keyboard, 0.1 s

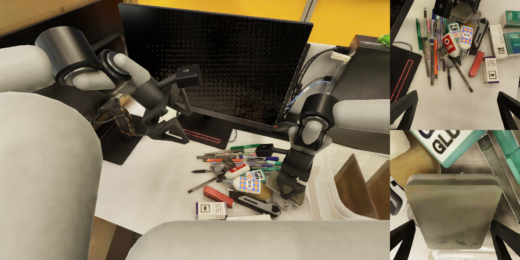R 270 510 269, -3 97 -25, 56 23 80, 80. L -21 310 315, 64 77 -4, -6 0 -100, 89. Base. Camera 538, 0 72 69, 100 0 0

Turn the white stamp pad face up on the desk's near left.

R> d2 f3 s1 x1
